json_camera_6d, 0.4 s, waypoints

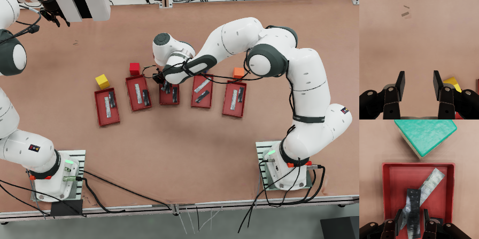R -64 -183 1383, 3 40 91, 100 -3 -2, 37. L -551 -453 1251, 1 40 92, 100 -4 1, 45. Camera 1214, 0 -40 -92
{"right": {"position": [-0.064, -0.183, 1.383], "rotation": [-0.020, -0.914, 0.405, 0.999, -0.028, -0.015], "gripper": 0.037}, "left": {"position": [-0.551, -0.453, 1.251], "rotation": [-0.037, -0.916, 0.399, 0.999, -0.036, 0.010], "gripper": 0.045}}

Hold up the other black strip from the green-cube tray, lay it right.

{"right": {"position": [-0.063, -0.184, 1.381], "rotation": [-0.021, -0.912, 0.409, 0.999, -0.029, -0.014], "gripper": 0.000}, "left": {"position": [-0.551, -0.453, 1.251], "rotation": [-0.036, -0.916, 0.399, 0.999, -0.036, 0.009], "gripper": 0.045}}
